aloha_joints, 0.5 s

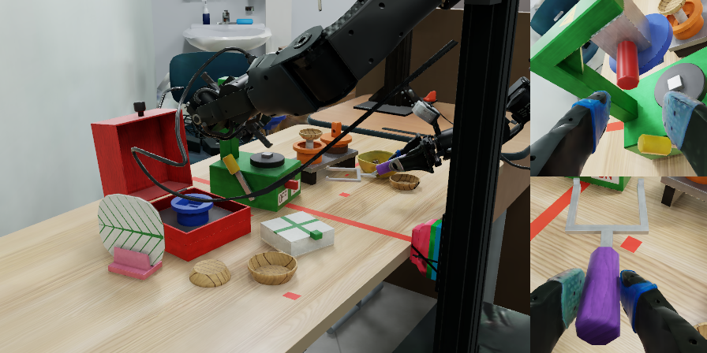R joints -25 35 -24 76 16 9 28, 209 -149 79, 80 46 -39, 50 -87 0, 20. L joints -41 -35 53 47 20 -25 -57, 384 80 210, 35 -91 -23, -75 -12 -65, 33. Camera -266 912 470, 56 -75 -34, -80 -60 -1
[-0.716, -0.610, 0.918, 0.826, 0.345, -0.434, -0.992, 0.35, -0.441, 0.612, -0.411, 1.335, 0.280, 0.159, 0.491, 0.21]

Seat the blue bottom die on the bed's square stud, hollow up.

[-0.720, -0.624, 0.924, 0.840, 0.337, -0.427, -0.974, 0.36, -0.379, 0.512, -0.454, 1.110, 0.231, 0.142, 0.632, 0.00]
